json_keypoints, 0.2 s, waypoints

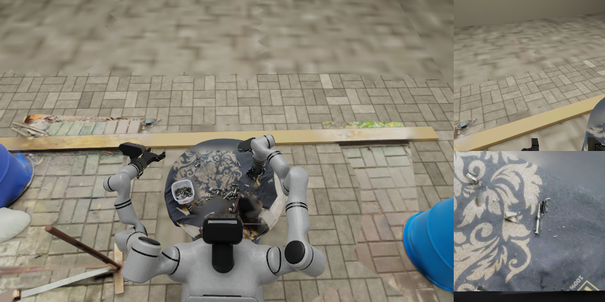R 457 -150 18, 5 2 -100, 43 -90 0, 16. L 521 326 137, 77 -21 -60, -28 -96 -3, 66. Camera -156 -1 1227, 53 -1 -85, 0 -100 1
{"right": {"points": [450.7, -152.6, 138.0, 449.0, -133.4, 18.2, 464.6, -166.1, 18.2]}, "left": {"points": [427.8, 351.1, 208.6, 508.8, 285.4, 135.5, 532.8, 367.5, 138.2]}}

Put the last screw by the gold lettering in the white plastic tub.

{"right": {"points": [449.6, -150.9, 132.8, 448.2, -132.3, 12.9, 463.6, -164.5, 13.0]}}
